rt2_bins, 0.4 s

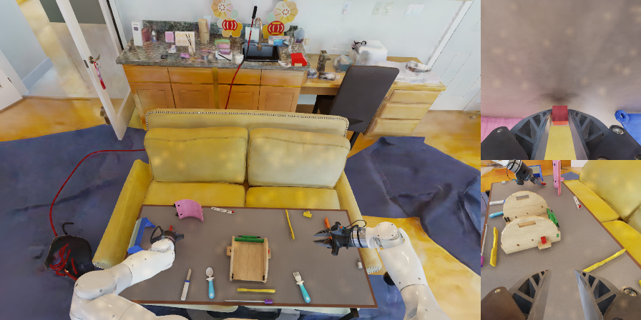R 439 -295 407, 23 73 -64, 95 -31 0, 25. L 518 406 231, 68 15 -71, -22 98 1, 15. Camera -59 54 1451, 67 1 -74, 5 -100 3

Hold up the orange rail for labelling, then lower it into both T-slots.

0 128 128 128 128 128 128 173 128 127 150 128 127 128 255
